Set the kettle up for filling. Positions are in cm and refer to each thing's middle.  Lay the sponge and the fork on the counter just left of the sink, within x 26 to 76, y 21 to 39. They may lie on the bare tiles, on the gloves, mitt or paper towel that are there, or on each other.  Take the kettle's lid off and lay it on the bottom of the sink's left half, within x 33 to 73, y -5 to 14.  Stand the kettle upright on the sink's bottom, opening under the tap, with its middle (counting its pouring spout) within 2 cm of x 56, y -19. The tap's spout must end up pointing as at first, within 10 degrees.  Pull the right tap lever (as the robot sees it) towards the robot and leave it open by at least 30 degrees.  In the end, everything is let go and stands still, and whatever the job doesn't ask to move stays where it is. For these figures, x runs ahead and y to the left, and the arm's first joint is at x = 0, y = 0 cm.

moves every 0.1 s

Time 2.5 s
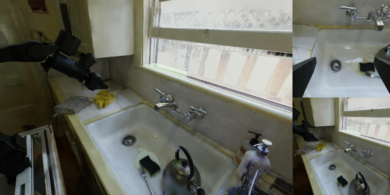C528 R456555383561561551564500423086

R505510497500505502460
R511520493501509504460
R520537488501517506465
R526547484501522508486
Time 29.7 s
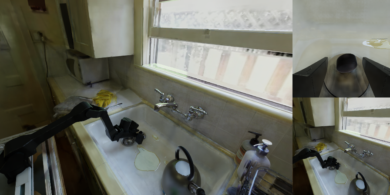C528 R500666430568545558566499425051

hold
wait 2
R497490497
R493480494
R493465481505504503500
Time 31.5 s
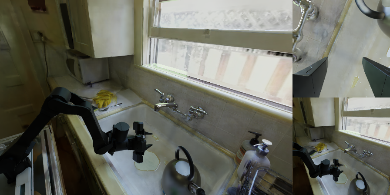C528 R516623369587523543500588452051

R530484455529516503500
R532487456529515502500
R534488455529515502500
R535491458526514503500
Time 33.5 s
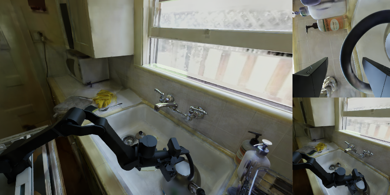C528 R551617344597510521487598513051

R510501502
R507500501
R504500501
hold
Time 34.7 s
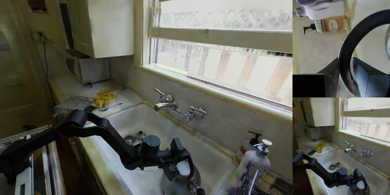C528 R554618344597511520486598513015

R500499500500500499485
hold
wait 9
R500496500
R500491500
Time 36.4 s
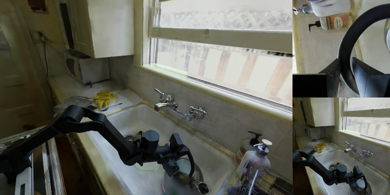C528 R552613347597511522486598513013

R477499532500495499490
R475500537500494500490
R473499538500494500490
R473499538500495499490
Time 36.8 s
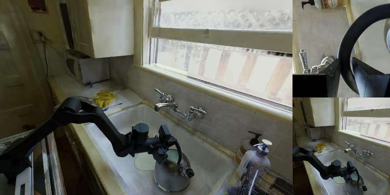C528 R541614362595512530484598511013

R472499539501495499490
R473499538501495499490
R473500537500494500490
R474500537500494500490
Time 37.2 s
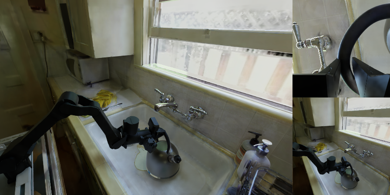C528 R529615378592512537484598510013

R479502530500496499490
R482505525500497499490
R490508514
R496512505500499501490
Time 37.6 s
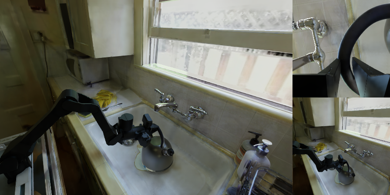C528 R523616386591510541485598510013

R499511500
R499510500
R499508500
R499507500
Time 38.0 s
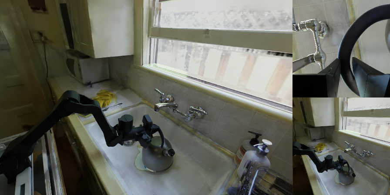C528 R524616385591508540486598511013

R498507500
R498507500
R498507500
R498507500
R499506500
R499506500
R499505500
R499502500501500501490
R499499500
R500495500503500501490
R499492501505499501490
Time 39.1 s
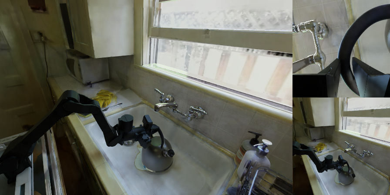C528 R524617385591510540484598513013

R498497500506499502490
R497500499507500503490
R498502499505500502490
R499506499503500502490
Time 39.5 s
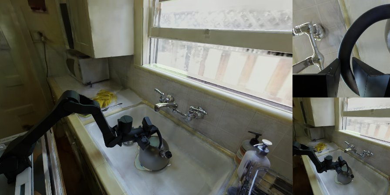C528 R522619385590511541479596519013

R500505499
R500503500
R500502501
hold
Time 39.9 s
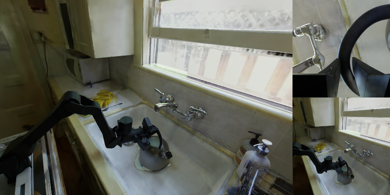C528 R523619385591510541480596521013

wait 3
R499501500500500500535
R499501500500500500535
R500500500500499500530
R501499499500500500508
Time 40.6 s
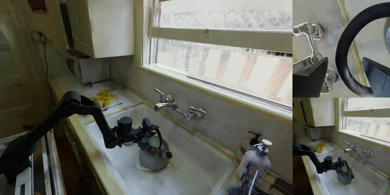C528 R522620385590511542479596520051

R501498500
R500498500
hold
hold
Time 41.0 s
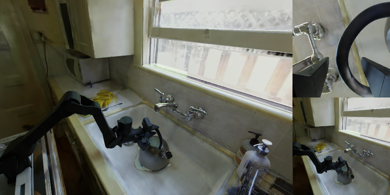C528 R522620385590510542479596520048

R491500496
R483500492
R482489483498501498492
R485479476496502495492
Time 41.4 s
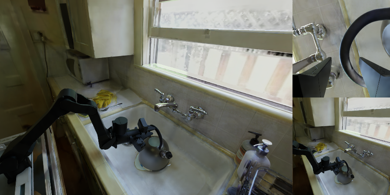C528 R517617380591509541481596519039

R505466471493504492500
R522458472492505489500
R533454473491506488500
R533455475491506489500
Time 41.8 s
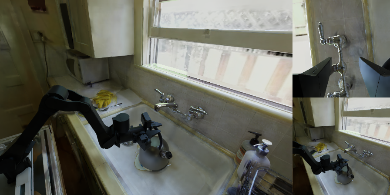C528 R526600369594500534497600509040

R539458487492505491500
R544462499494504492500
R548472516496502495500
R549480526
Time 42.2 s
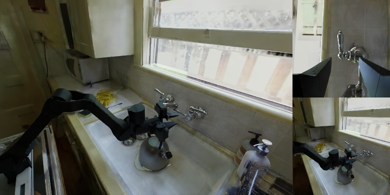C528 R544587371595493530507600501040

R546489527
R542492522
R530495514
R519497508
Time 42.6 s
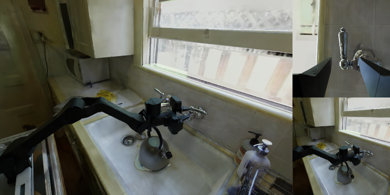C528 R559584379595494530506600501040

R509499503
R503499500
hold
hold
R506500502500500499485
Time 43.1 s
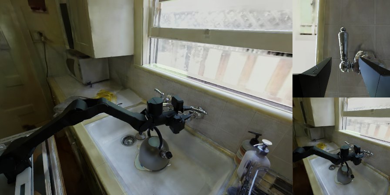C528 R560584380595494530506600501035

R511499504500500499485
R514497504
R515497504500500500507
R514497503
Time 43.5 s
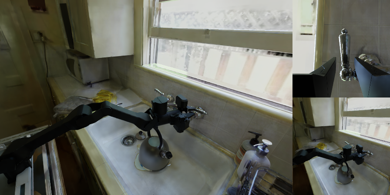C528 R566584381595493530507600501027

R513498503
R509499503
R506499502
R503500501500501500481
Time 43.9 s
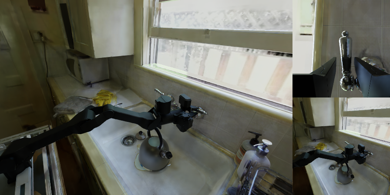C528 R569583382595493530507600501021

R501501500500501500481
R500500500500500499492
R501502499500500500494
R500501500500500500494
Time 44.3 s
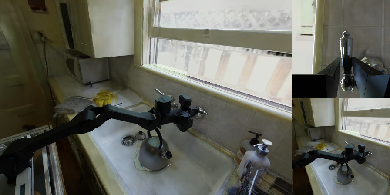C528 R569583382595492530508600501014

R500501500500500500494
hold
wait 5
R495500496
R490500493
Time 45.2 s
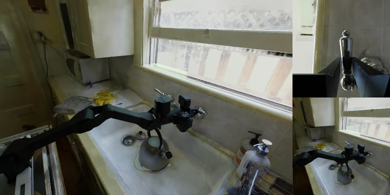C528 R568583381595492530508600500014

R487502495
R486501495
R487501498
R488502500
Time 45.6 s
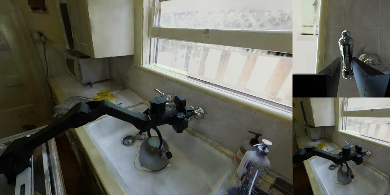C528 R563583380595492530508600500014

R493502500
R497501500
hold
hold
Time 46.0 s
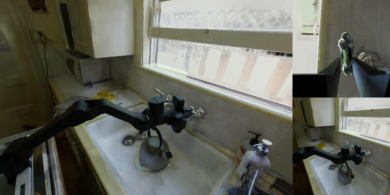C528 R562583380595492530508600500014

hold
R500501500501500501529
R500501499500500500529
R501499500500500500520
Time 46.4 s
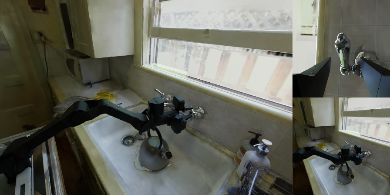C528 R562584380595493530507600501043

R500498500
R500497500
hold
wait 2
R493499498
